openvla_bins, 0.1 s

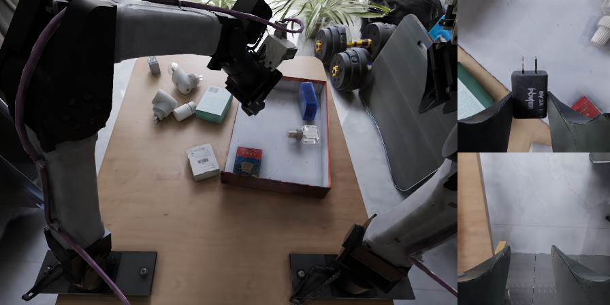R 394 -90 522, 1 20 98, 100 1 -1, 44. L 55 -114 647, 45 23 87, 58 67 -47, 35. Camera 547, 0 -58 -82

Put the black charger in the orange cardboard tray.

128 128 128 128 128 128 132 146 129 135 128 128 128 0
